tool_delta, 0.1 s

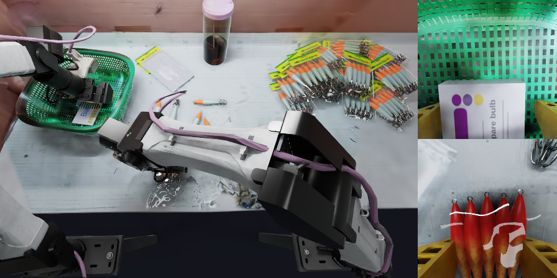R -106 531 168, 1 98 21, 100 0 -3, 54. L -368 533 391, 5 94 33, 99 0 -13, 88. Camera 550, 0 91 41, 100 0 0

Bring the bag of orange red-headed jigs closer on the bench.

R500500500500500500467 L503500495500500500501
